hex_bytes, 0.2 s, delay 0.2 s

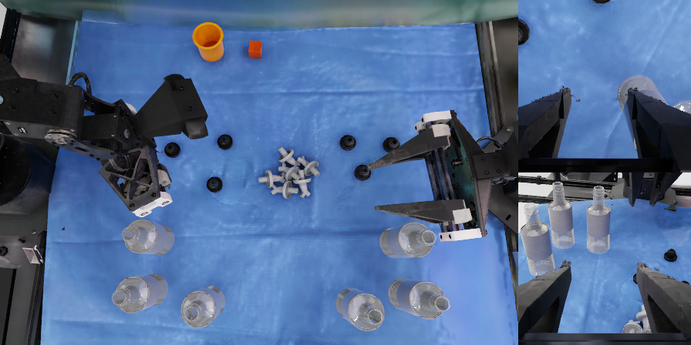R 134 445 91, -99 12 -12, -12 -2 99, 45. L -172 529 130, 14 99 -5, 43 -10 -90, 38. Camera 680, -3 97 24, 100 4 0

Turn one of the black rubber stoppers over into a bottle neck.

81E8958D77A297E8045C78A47C289F8427CD650746
